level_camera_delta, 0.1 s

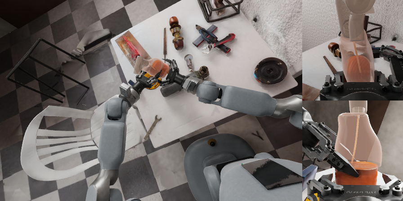R -159 798 357, -80 18 57, 51 -29 81, 101. L -164 781 344, 51 40 76, 84 -4 -54, 57. Camera 947, -23 95 22, 97 23 0

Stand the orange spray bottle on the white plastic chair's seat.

R504507500499500499501 L500494501501500500459
